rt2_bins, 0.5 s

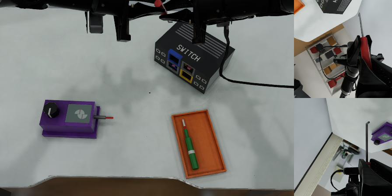R 427 -46 294, 26 84 -48, -87 -1 -49, 13. L 404 -24 334, 25 -88 -41, 87 1 50, 13. Camera 1 0 707, 48 -1 -88, 0 -100 1

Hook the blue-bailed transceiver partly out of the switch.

0 126 123 131 128 128 128 167 128 128 128 128 127 128 255
